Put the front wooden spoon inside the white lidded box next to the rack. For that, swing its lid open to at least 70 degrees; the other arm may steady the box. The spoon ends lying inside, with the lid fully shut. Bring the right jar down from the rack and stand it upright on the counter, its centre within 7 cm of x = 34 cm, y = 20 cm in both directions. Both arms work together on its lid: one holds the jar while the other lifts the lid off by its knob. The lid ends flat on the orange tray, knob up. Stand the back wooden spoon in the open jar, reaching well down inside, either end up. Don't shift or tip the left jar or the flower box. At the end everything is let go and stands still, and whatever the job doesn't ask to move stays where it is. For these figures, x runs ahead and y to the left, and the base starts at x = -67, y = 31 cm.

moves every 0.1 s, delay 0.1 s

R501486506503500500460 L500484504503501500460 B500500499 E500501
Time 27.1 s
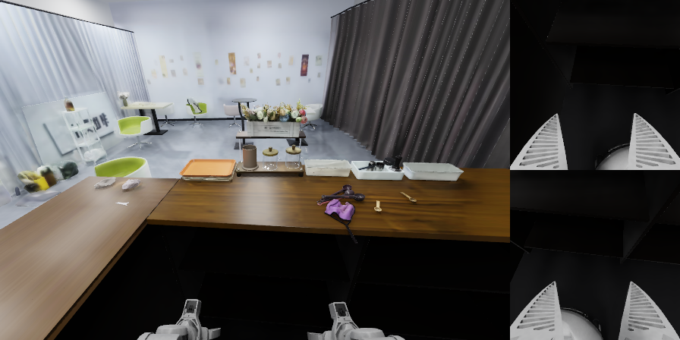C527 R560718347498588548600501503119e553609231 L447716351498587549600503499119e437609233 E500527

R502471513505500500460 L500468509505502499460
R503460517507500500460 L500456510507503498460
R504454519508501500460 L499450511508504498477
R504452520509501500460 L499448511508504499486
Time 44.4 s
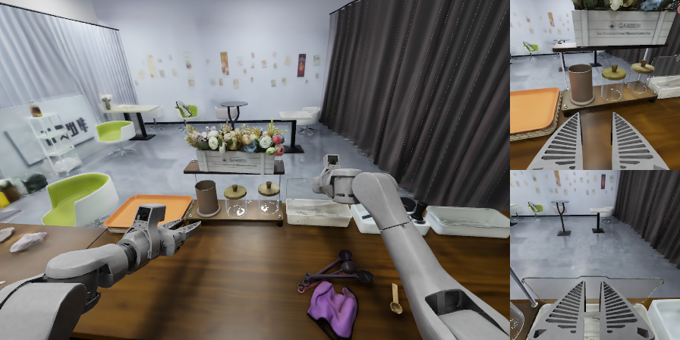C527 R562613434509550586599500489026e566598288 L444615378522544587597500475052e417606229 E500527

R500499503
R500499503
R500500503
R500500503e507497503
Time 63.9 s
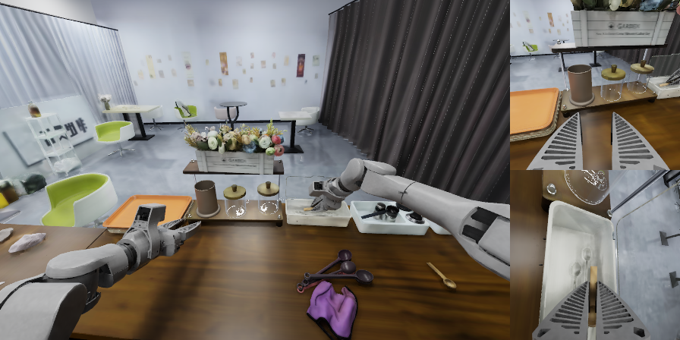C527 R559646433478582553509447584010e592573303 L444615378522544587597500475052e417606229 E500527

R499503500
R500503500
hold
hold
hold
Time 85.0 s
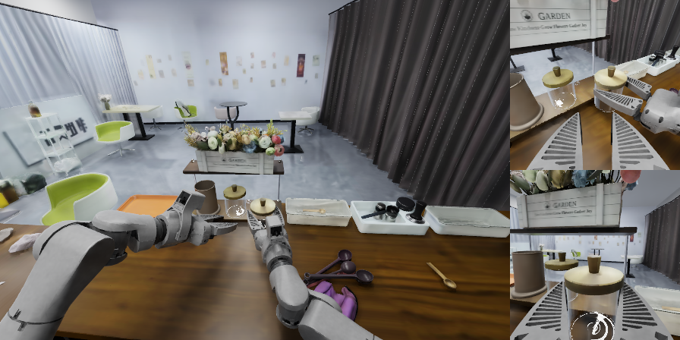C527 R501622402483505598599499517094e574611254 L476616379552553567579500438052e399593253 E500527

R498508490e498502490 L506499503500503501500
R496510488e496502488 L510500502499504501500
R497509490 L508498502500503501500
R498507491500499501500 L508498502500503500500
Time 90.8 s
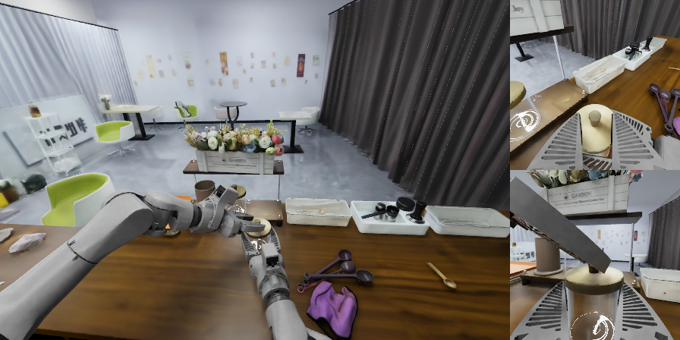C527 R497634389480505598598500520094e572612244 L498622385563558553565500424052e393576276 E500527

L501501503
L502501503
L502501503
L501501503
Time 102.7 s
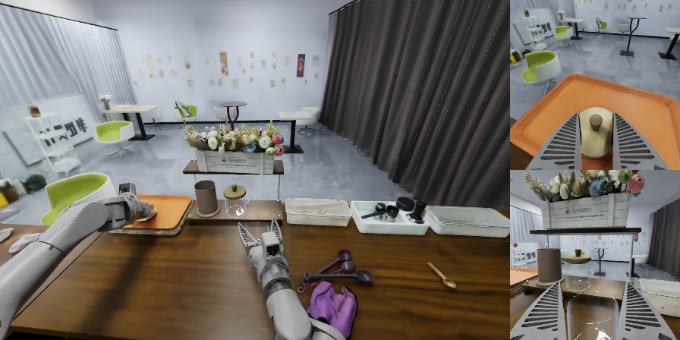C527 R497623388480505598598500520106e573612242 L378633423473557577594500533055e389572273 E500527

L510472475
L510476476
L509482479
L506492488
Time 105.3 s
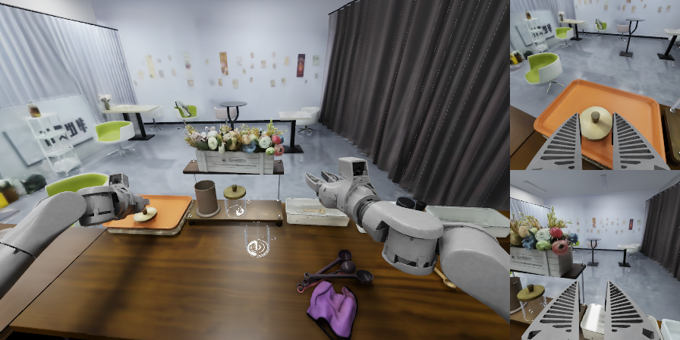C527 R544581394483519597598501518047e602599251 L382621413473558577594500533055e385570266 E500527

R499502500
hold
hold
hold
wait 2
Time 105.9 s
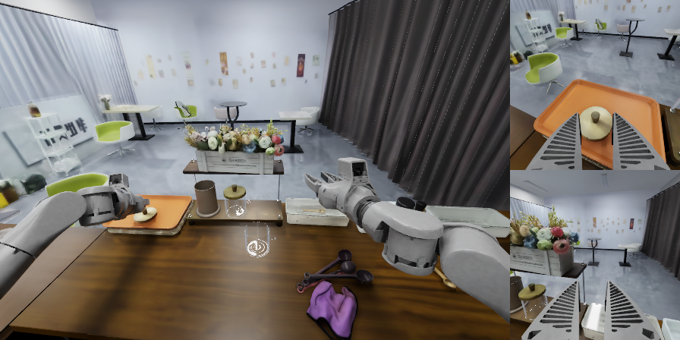C527 R543581393482520596598501518047e603599250 L382621413473558577594500533055e385570266 E500527

R504506500498500499500e501499500
R518523501495501497500e505497494
R539546501491502495500e510494485
R558570496485503493500e515490475
R575586486481504492500e519485470
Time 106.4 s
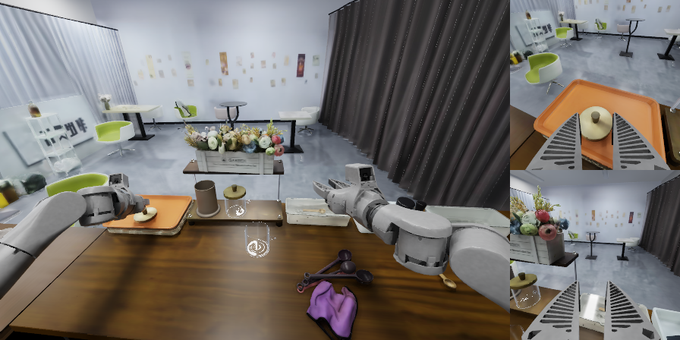C527 R557595394486531594599497516047e607596245 L382621413473558577594500533055e385570266 E500527

R587593474478504493500e522480466
R596595460476504494500e524475464
R600588447475505495500e524470465
R598576438475505496500e523467469
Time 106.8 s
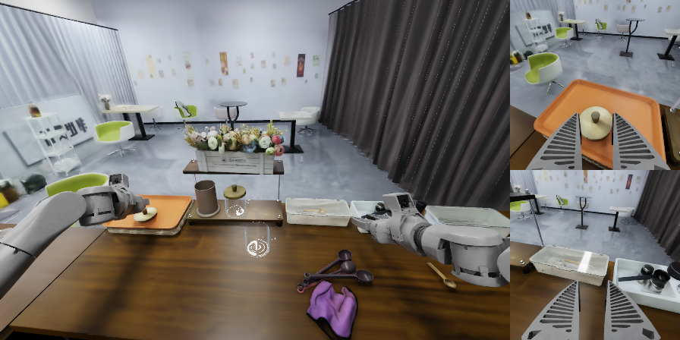C527 R595628382495558581599493511047e615587234 L382621413473558577594500533055e385570266 E500527

R591560434477504498500e522464474
R580544434479504500500e520464478
R567531438482504502500e517465484
R553518447485503503500e514469489
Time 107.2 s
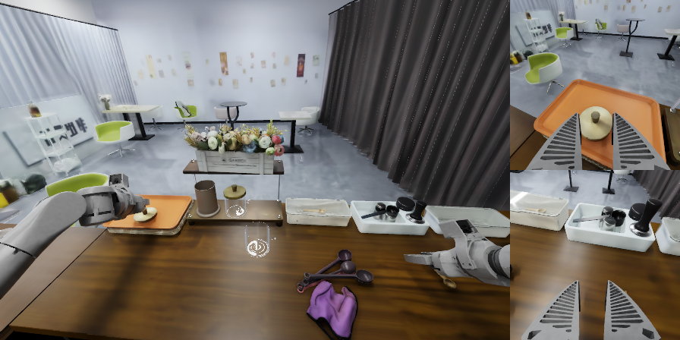C527 R626642362499576565600495508047e623575226 L382621413473558577594500533055e385570266 E500527

R539511456488503503500e511474494
R526506468491502502500e508480497
R514504480494501502500e505488499
R505503491497501501500e502495501
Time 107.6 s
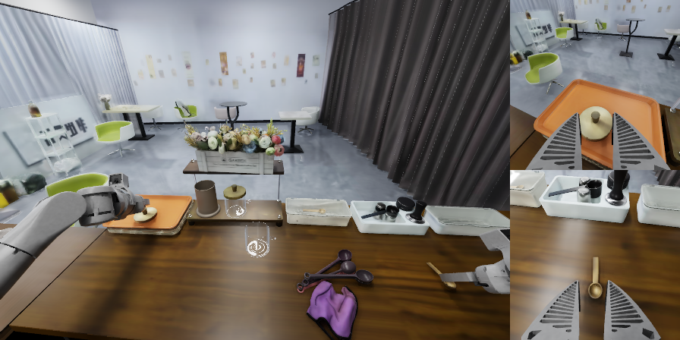C527 R640644347498584554600500505047e627566224 L382621413473558577594500533055e385570266 E500527

R501502497
R501501498
R501501498
hold
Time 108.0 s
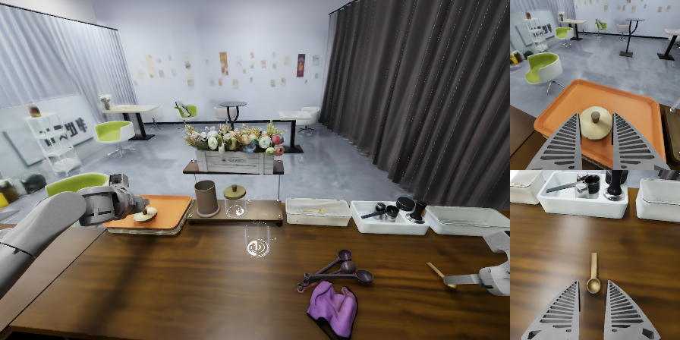C527 R641645346498585553600500504047e627565224 L382621413473558577594500533055e385570266 E500527

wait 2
R501503501
R501506502
R501507503
R501504504
R501503504
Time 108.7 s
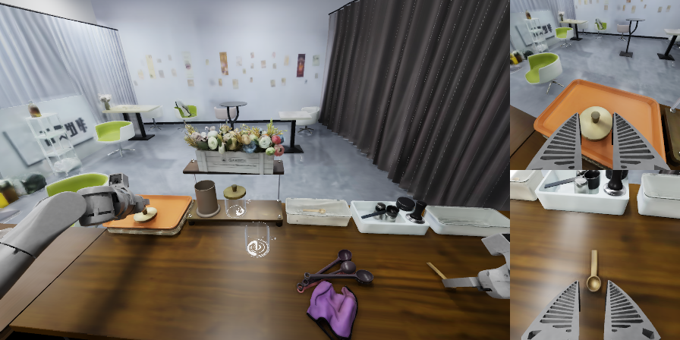C527 R640647346498585553600501504047e627565224 L382621413473558577594500533055e385570266 E500527

R501503504
R502502504
R502502504
R501503504500501499500
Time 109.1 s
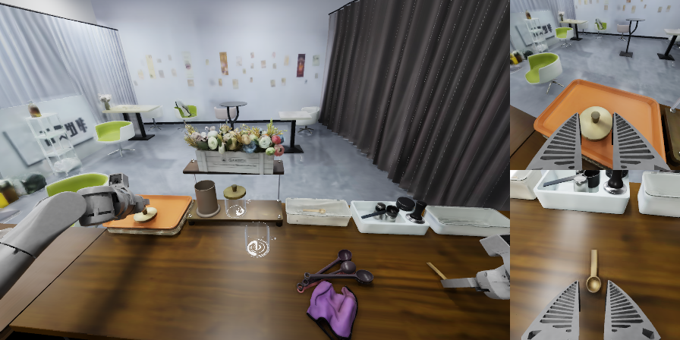C527 R640649346498585553600501504047e627565224 L382621413473558577594500533055e385570266 E500527

R501502503
R499501503
R499502502
R499502503
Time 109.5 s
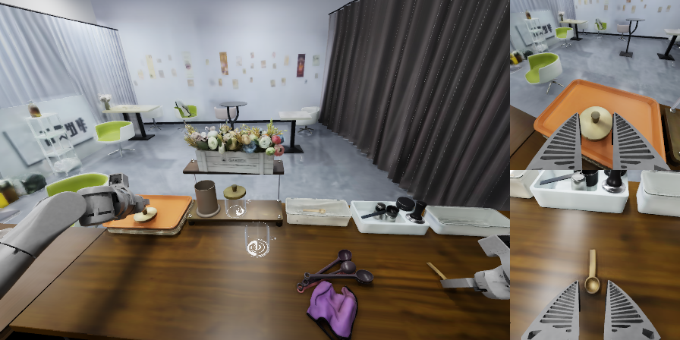C527 R641650347499585552600499503047e627566225 L382621413473558577594500533055e385570266 E500527

R500502503
R500502503
R500502503
R500501504
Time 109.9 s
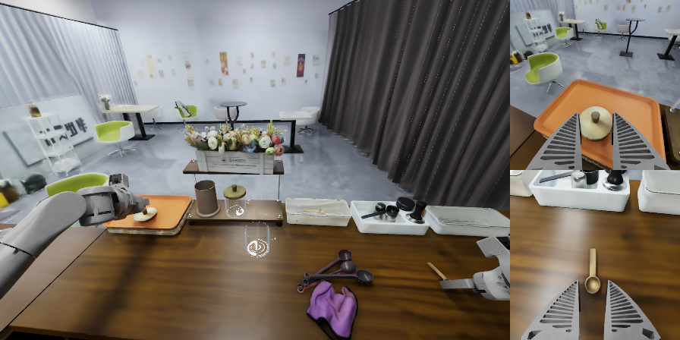C527 R641651347499585552600500503047e627566225 L382621413473558577594500533055e385570266 E500527

R501501504
R501502504
R500502503
R500501503e498506502
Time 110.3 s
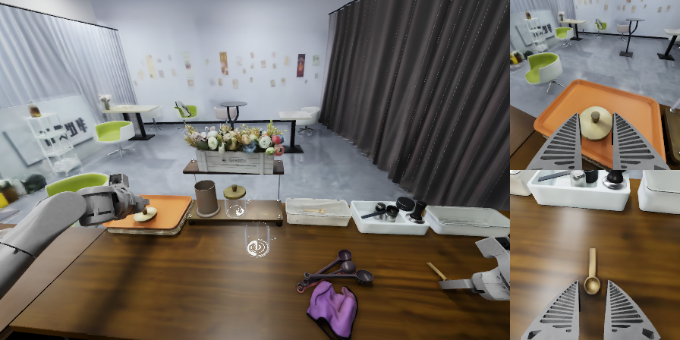C527 R641651348499585552600500503047e627566226 L382621413473558577594500533055e385570266 E500527

R500500502e498506501
hold
hold
hold
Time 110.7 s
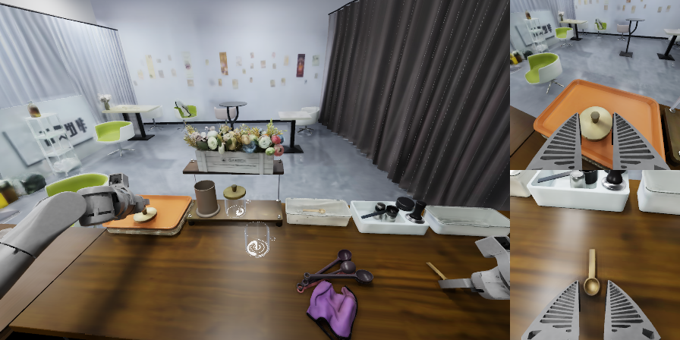C527 R641651348499585553600500503047e627567226 L382621413473558577594500533055e385570266 E500527

hold
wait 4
R500501500500500500495
R500501500500500500495
R500500500500500500490
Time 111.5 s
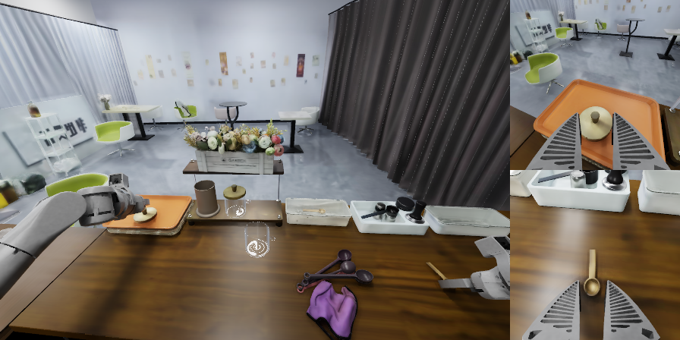C527 R641651348499585553600500503043e627567226 L382621413473558577594500533055e385570266 E500527

R501500500500500499490
R501500500500500499490
R501501500500501500490
R501501500500501500490
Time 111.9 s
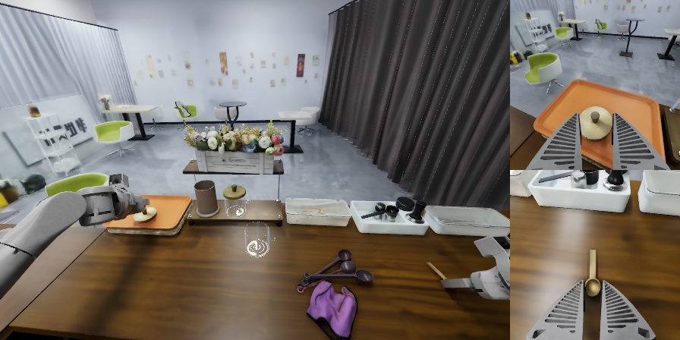C527 R641651348499585553600499503026e627567226 L382621413473558577594500533055e385570266 E500527

R499500500500500500490
R499500500500500500495
R499501500500500500495
R497486503501497499495
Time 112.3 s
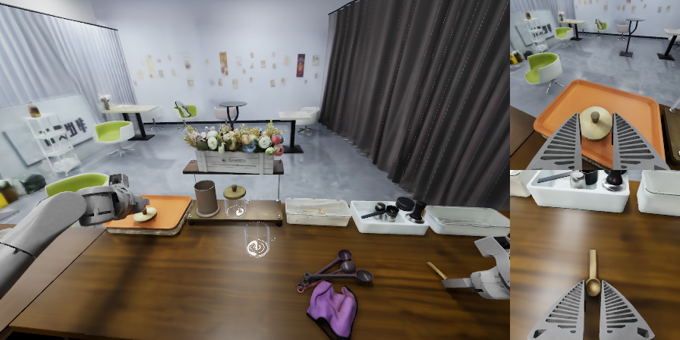C527 R641651348500585553600499503026e627567226 L382621413473558577594500533055e385570266 E500527

R495471507503495498505
R492471513506490495500
R488479516507486492500
R486479520509484492500
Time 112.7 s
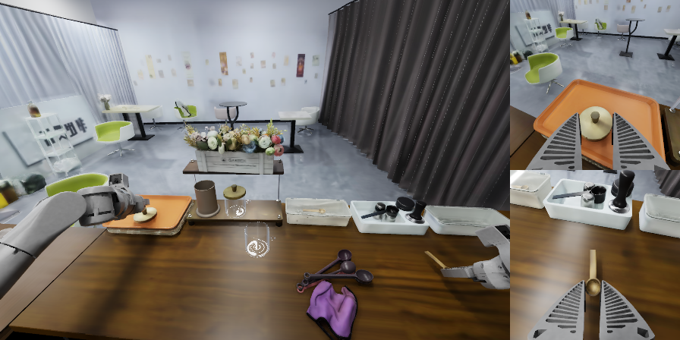C527 R638641353498581559599492515026e627565224 L382621413473558577594500533055e385570266 E500527

R486478521509483492500
R486478521509484492500
R485478521509484492500
R485477522509484492500
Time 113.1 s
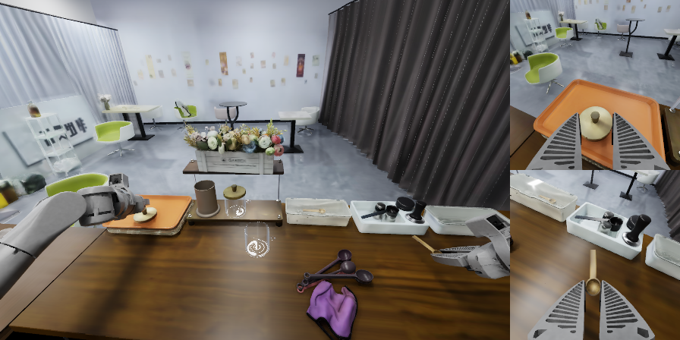C527 R633632362492573568591478535026e628563222 L382621413473558577594500533055e385570266 E500527

R486477522510484492500
R488477522510484491500
R487478521509484491500
R486479521509483492500
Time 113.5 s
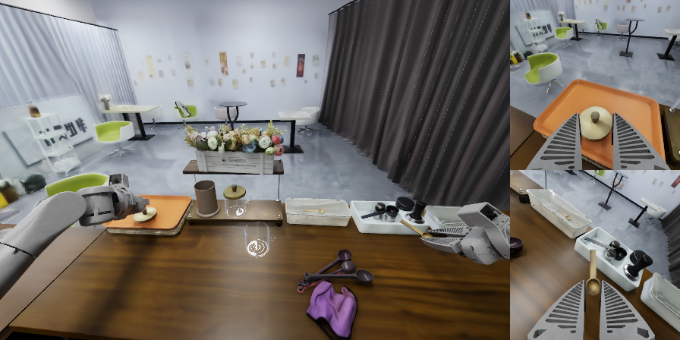C527 R629623370486566574580463548026e628562223 L382621413473558577594500533055e385570266 E500527

R486479521509483492500
R488479520508486492500
R489481518507488493500
R494489510504493496500e500504508
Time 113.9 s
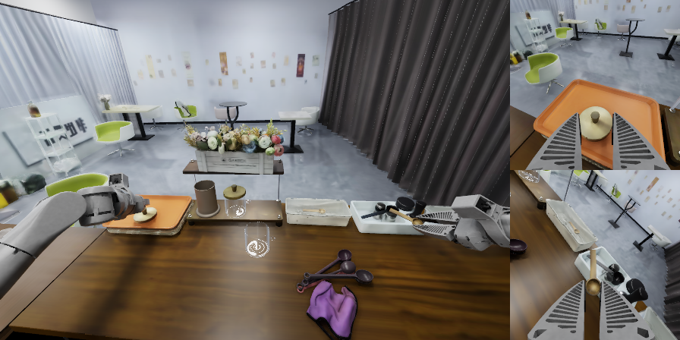C527 R623615378476558577563449559026e629561226 L382621413473558577594500533055e385570266 E500527

R498495504502497499500e499505503
R500496502
hold
hold
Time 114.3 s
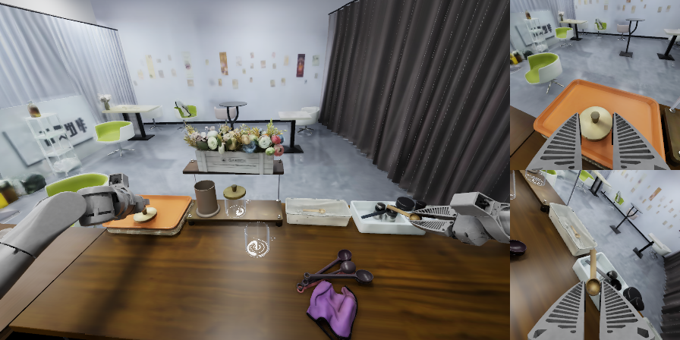C527 R623614379474557578561447559026e629562228 L382621413473558577594500533055e385570266 E500527

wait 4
R499500501e500500501
R496501502501499499500e499503502
R491502504502497497500e498506503
R485500507503495497500e498509504
R479497510504493496500e497512506
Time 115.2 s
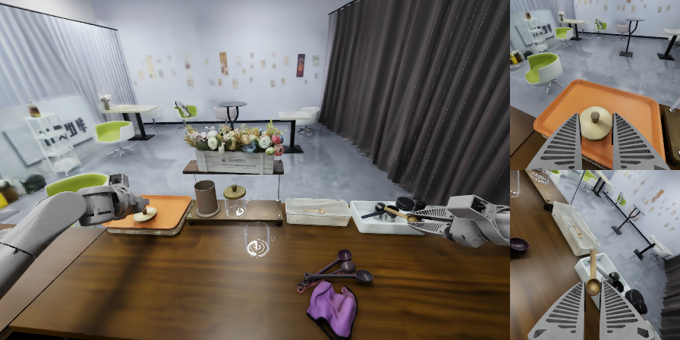C527 R619616379473557577557445561026e628564228 L382621413473558577594500533055e385570266 E500527

R473496512506491495500e496514508
R465495514507490495500e495517510
R459494516508488494500e494519513
R452491519509486493500e493520517
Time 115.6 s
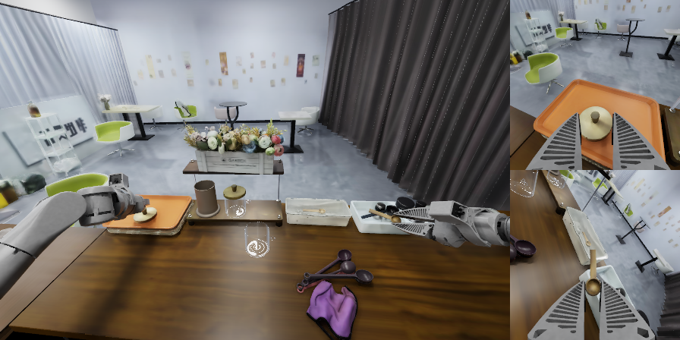C527 R606618383466555577543436564026e626570232 L382621413473558577594500533055e385570266 E500527

R444489520510484492500e492520520
R437486520511483492500e491520523
R430483519512481491500e490520527
R424480518513479490500e489519531
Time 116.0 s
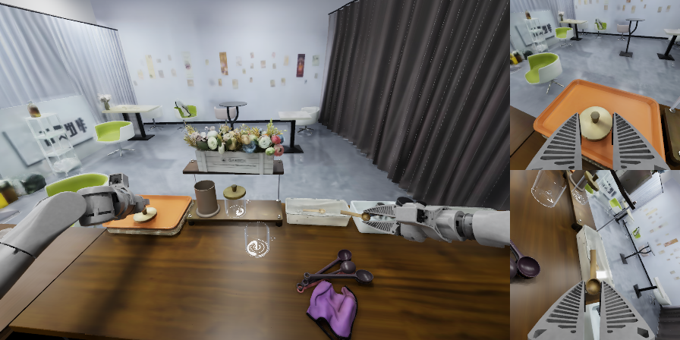C527 R582619388455551573518425563026e622578241 L382621413473558577594500533055e385570266 E500527

R419477517515478489500e488516535
R416474515516477488500e488513538
R414472511517476487500e487510541
R414470507517476485500e487506544
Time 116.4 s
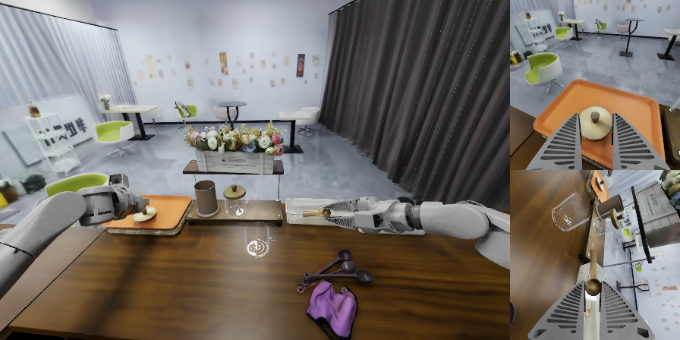C527 R548615391441548565484414549026e618584254 L382621413473558577594500533055e385570266 E500527

R416472502518475483500e487501545
R421473498519475482500e488497546
R428475496520476481500e488492545
R435478494520476481500e488488545
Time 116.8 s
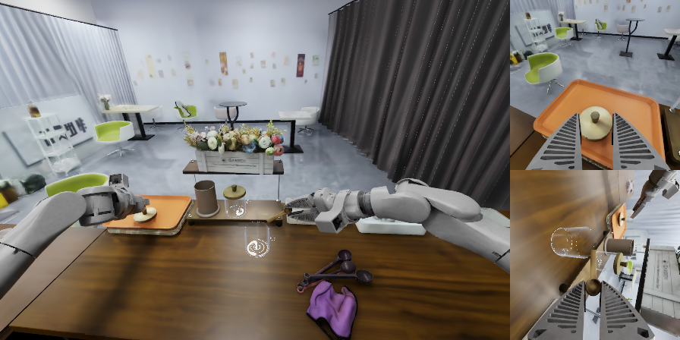C527 R519612389433551555453415521026e613584269 L382621413473558577594500533055e385570266 E500527

R444480493520477480500e488484544
R453483495520478479500e489480542
R462486496520480478500e490477539
R472487499520482478500e491475536
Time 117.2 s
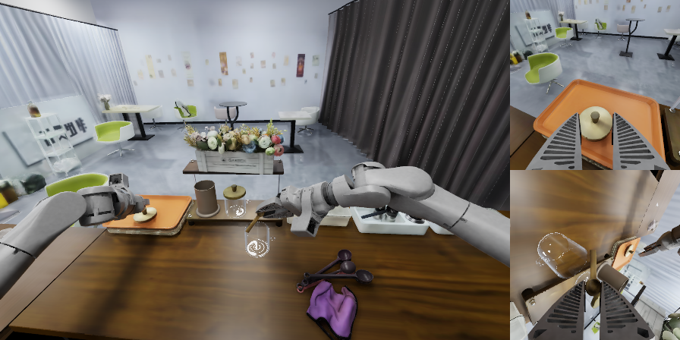C527 R499610384434558547428433482026e608578284 L382621413473558577594500533055e385570266 E500527

R480488502519483479500e492474532
R487489505518485480500e493473528
R493489507517487481500e494473524
R497489508516489482500e495475520
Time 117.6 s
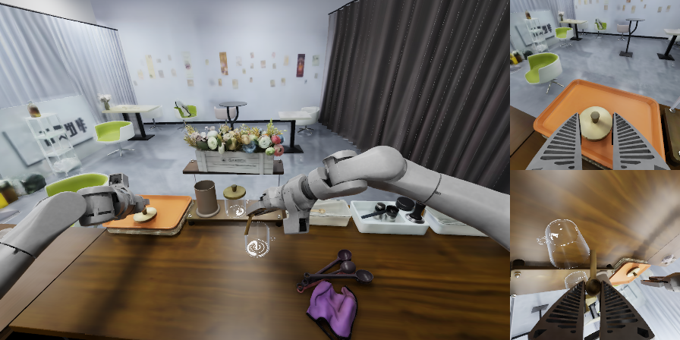C527 R492610384442566548420465451026e605569296 L382621413473558577594500533055e385570266 E500527

R501490510514491484500e496477517
R502490509512493487500e497480513
R503490508510494490500e498483510
R502492506507496492500e498487507
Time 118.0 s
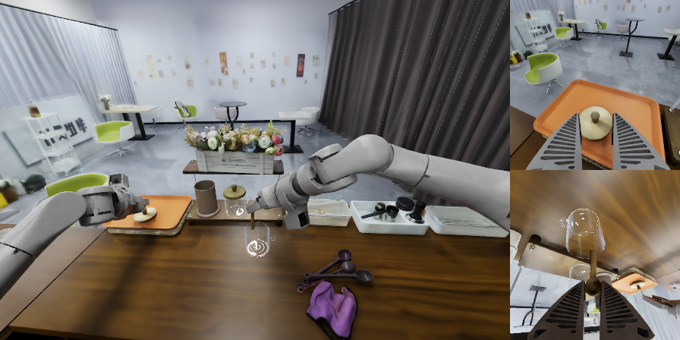C527 R494608388452568555422495438026e604561302 L382621413473558577594500533055e385570266 E500527

R500495503504498496500e498492505
R499496502e499497502
R499498500
hold
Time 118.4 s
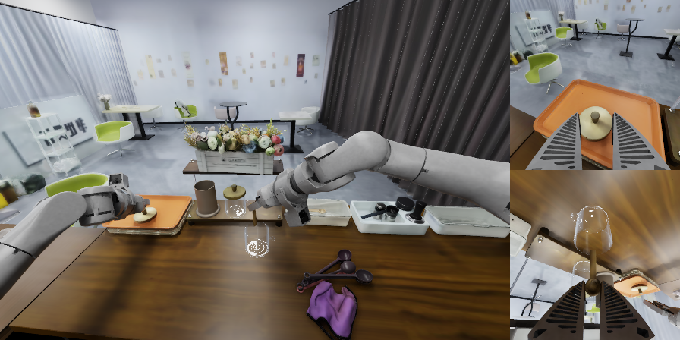C527 R494607389454569556423500436026e604558304 L382621413473558577594500533055e385570266 E500527

hold
hold
hold
hold
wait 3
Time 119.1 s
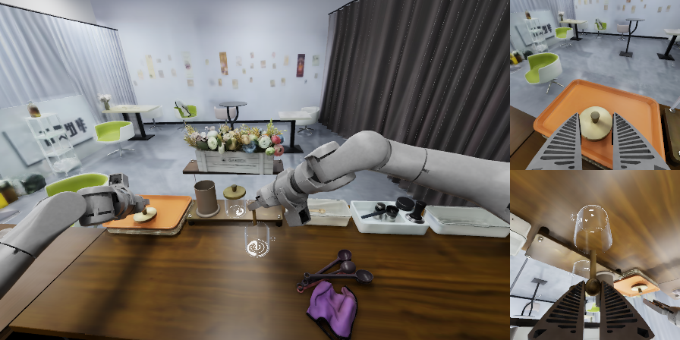C527 R494607389453568556423500436026e604559303 L382621413473558577594500533055e385570266 E500527

hold
R500506500
R500512501
R500512500
R501515499
R501517500
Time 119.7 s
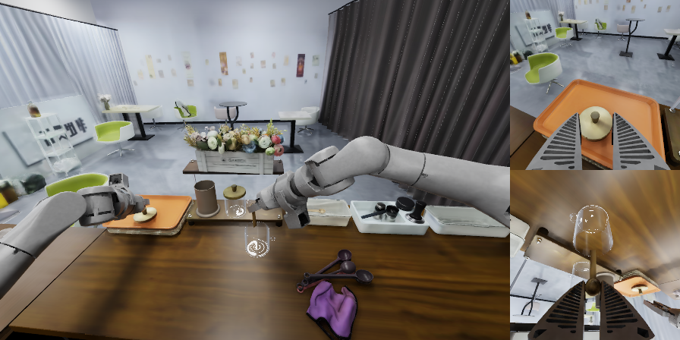C527 R494610389453568557423500436026e604560303 L382621413473558577594500533055e385570266 E500527

R501515499
R500514500
R500516500
R500514499
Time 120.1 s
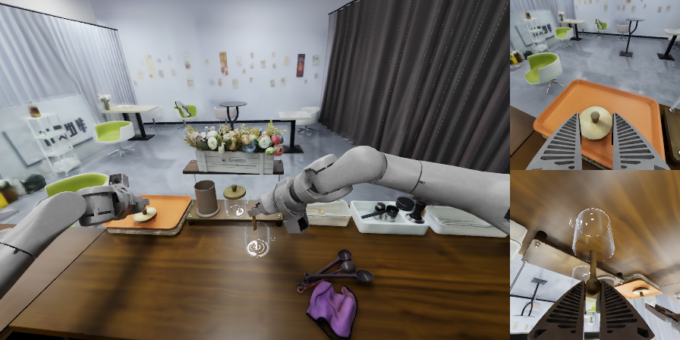C527 R494615390453568557423500436026e604562302 L382621413473558577594500533055e385570266 E500527

R500514499499499499500
R500514500
R501514499
R500514499
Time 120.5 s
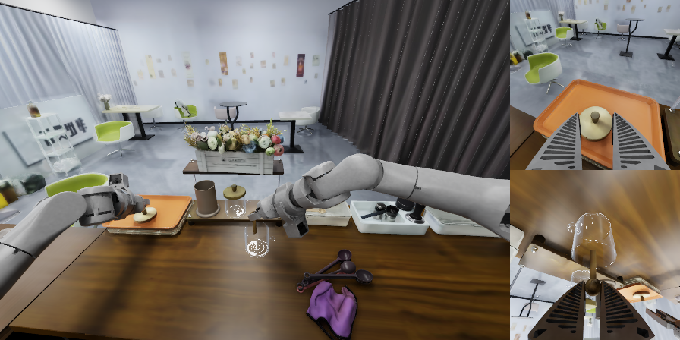C527 R494619390453568556424501435026e603564301 L382621413473558577594500533055e385570266 E500527

R500513499
R500513499
R500511499
R500511499
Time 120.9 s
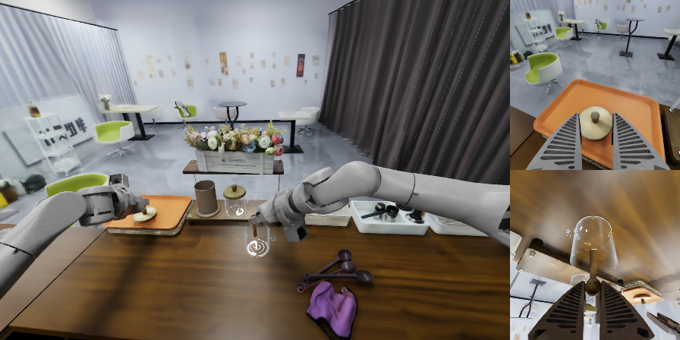C527 R494622390453568556424500435026e603565300 L382621413473558577594500533055e385570266 E500527

R500510500
R500510499
R500509499
R500508499
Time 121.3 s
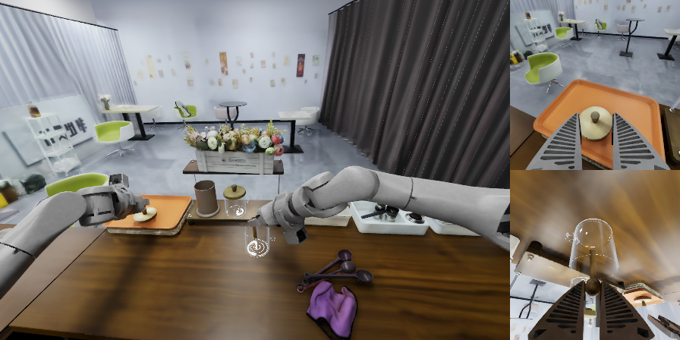C527 R494625390453568556424500435026e603566300 L382621413473558577594500533055e385570266 E500527

R501507499
R501507499
R501507499
R501507500
